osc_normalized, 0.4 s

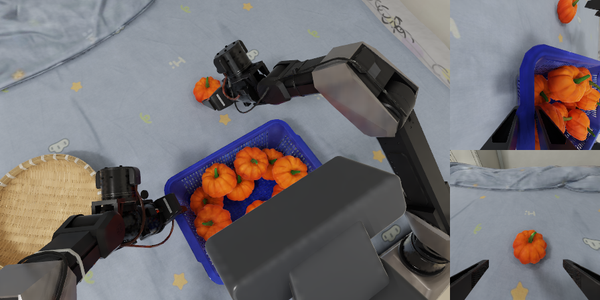R 538 -170 96, 62 13 -78, 21 -98 0, 94. L 324 72 90, -3 -54 -84, -3 -84 54, 17. Camera 176 46 747, 31 -20 -93, -54 -84 0

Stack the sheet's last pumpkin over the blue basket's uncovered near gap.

[0.058, -0.034, -0.009, 0.001, 0.018, 0.043, -1.00, 0.000, 0.000, 0.000, 0.000, 0.000, 0.000, 1.00]
